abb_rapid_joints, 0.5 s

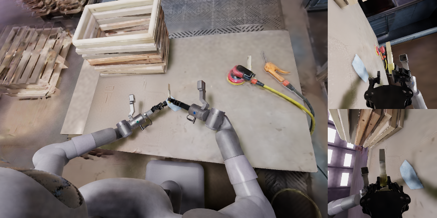R joints 12 32 -25 -87 93 40 6, 484 -58 113, 49 81 -32, 17 -45 -88, 21. L joints -41 34 91 -73 -131 -5 -37, 471 -12 90, 58 -82 0, -20 -14 97, 35. Camera 149 -200 861, 35 22 -91, 8 -98 -20
T_ROB_R: MoveAbsJ [11.7,32.2,-25.0,-87.4,92.7,39.8,5.5], vmax, fine, tool0;
T_ROB_R: g_MoveTo 20.8;
T_ROB_L: MoveAbsJ [-41.0,34.0,91.3,-72.6,-130.5,-4.9,-37.5], vmax, fine, tool0;
T_ROB_L: g_MoveTo 34.6;

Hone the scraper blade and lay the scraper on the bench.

T_ROB_R: MoveAbsJ [5.4,28.6,-22.2,-90.6,97.7,34.5,1.7], vmax, fine, tool0;
T_ROB_R: g_MoveTo 0.0;
T_ROB_L: MoveAbsJ [-34.6,34.4,82.9,-75.1,-133.9,-2.5,-36.6], vmax, fine, tool0;
T_ROB_L: g_MoveTo 35.8;
